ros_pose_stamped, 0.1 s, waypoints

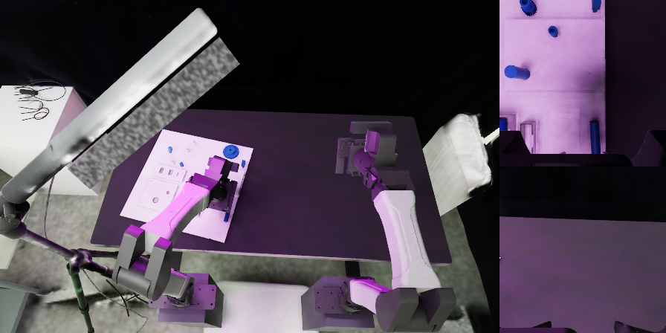R 343 -244 239, 75 2 -66, 2 -100 0, 73. L 264 149 71, 34 -9 -94, -23 -97 1, 42. Camera -105 27 998, 50 3 -87, 3 -100 -2
right_pose: {position: {x: 0.3434, y: -0.2435, z: 0.2388}, orientation: {x: -0.910, y: -0.009, z: -0.414, w: 0.005}}
right_gripper: {position: 0.0733}
left_pose: {position: {x: 0.2642, y: 0.1494, z: 0.0715}, orientation: {x: 0.977, y: -0.114, z: 0.177, w: 0.024}}
left_gripper: {position: 0.0415}

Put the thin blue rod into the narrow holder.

right_pose: {position: {x: 0.3433, y: -0.2435, z: 0.2385}, orientation: {x: -0.911, y: -0.009, z: -0.413, w: 0.005}}
left_pose: {position: {x: 0.2598, y: 0.1382, z: 0.0590}, orientation: {x: 0.979, y: -0.099, z: 0.176, w: 0.018}}
left_gripper: {position: 0.0427}
